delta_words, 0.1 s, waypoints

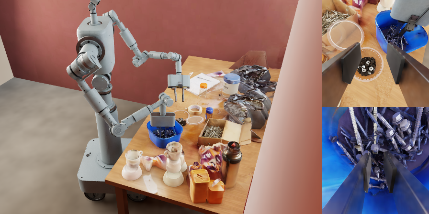R 12 1252 1495, 0 100 0, 100 0 -2, 20. L 129 1097 1691, 2 70 -71, -98 -13 -15, 43. Base. Camera 1294, 0 56 83, 100 0 0

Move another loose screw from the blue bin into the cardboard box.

R down 5 tipaway 0 open 1 L right 0 tipaway 0 close 1 B500500499
